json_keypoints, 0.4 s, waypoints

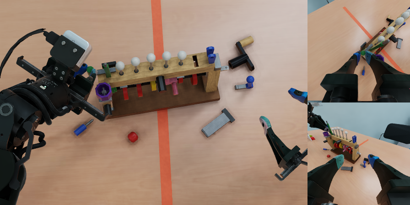R 254 -192 157, 78 61 -10, 62 -78 7, 59. L 337 118 148, 58 -44 -69, -61 -79 -1, 11. Camera 40 25 918, 30 -2 -95, -6 -100 0
{"right": {"points": [159.7, -265.5, 168.8, 229.1, -160.9, 154.1, 278.4, -223.0, 159.4]}, "left": {"points": [268.0, 170.4, 230.5, 327.9, 105.5, 147.7, 346.8, 129.9, 148.0]}}

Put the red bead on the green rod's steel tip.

{"right": {"points": [159.7, -265.5, 168.7, 228.8, -160.5, 154.0, 278.7, -223.3, 159.4]}, "left": {"points": [268.0, 170.8, 229.3, 322.0, 100.0, 145.6, 350.2, 136.2, 145.7]}}
